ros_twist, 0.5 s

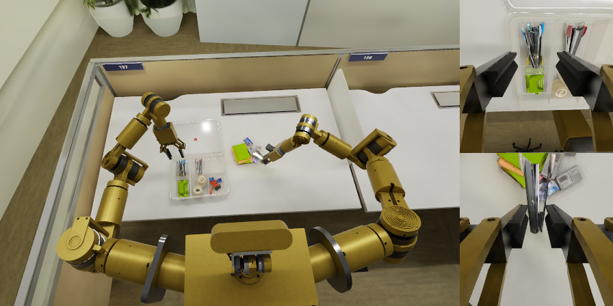R 481 -160 99, 24 24 -94, 72 -70 0, 22. L 502 287 142, -15 -9 -99, 8 -99 8, 51. Camera -86 43 1266, 46 -2 -89, -5 -100 -1

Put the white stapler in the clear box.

right_twist: {linear: {x: -0.002, y: 0.016, z: -0.017}, angular: {x: -0.06, y: 0.00, z: -0.06}}
right_gripper: {position: 0.000}
left_twist: {linear: {x: -0.002, y: 0.002, z: -0.005}, angular: {x: 0.00, y: 0.01, z: 0.00}}
left_gripper: {position: 0.052}
